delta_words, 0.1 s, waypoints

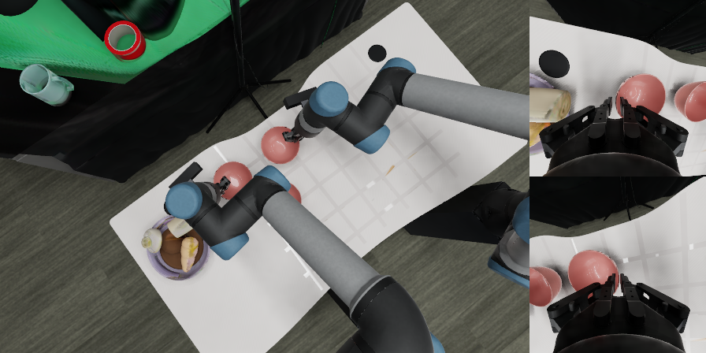R 99 1014 239, -15 99 -7, 91 17 39, 11. L -135 1013 69, 12 99 11, 72 -17 68, 18. Camera 1082, 0 99 12, 100 0 0

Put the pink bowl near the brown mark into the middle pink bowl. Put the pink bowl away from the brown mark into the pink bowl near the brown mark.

R right 1 up 1 tipaway 0 close 11 L right 1 up 1 away 1 close 17
